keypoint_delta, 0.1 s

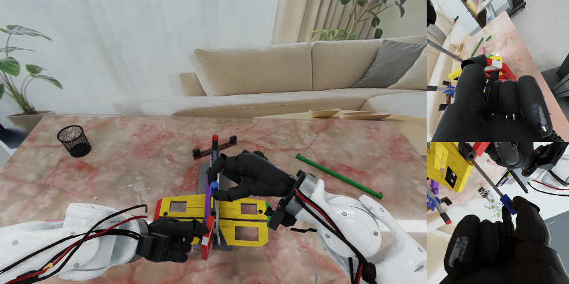R 3 382 240, -93 9 -35, 35 -3 -94, 12, tips 7 -144 184, 13 -155 178, -26 -133 97, -14 -131 88, 7 -125 77. L -13 500 197, 99 -1 11, 1 100 1, 27, tips -43 132 192, -35 153 185, -41 124 94, -31 126 85, -12 122 85. Camera 689, 1 73 68, 100 -1 0

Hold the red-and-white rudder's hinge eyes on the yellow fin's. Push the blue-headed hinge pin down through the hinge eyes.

R498505499505500489497500511t500500500i500500500r500500500 L500500500500486500500514500t500500500i500501500r500500500l500500500
